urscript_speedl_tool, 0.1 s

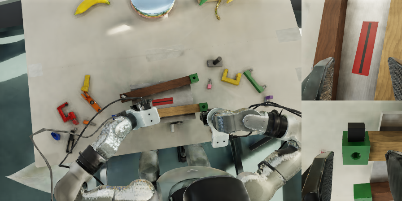R 198 699 63, -2 98 19, -99 1 -14, 40. L 9 691 85, 62 63 47, 33 33 -88, 42. Camera 833, 0 99 16, 100 0 0

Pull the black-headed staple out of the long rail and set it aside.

speedl(in_tool([0.000, 0.000, 0.000, 0.00, 0.00, 0.00]), a=5) # right
rq_move(126) # right
speedl(in_tool([-0.017, 0.027, 0.003, -0.63, -0.29, -0.04]), a=5) # left
rq_move(119) # left
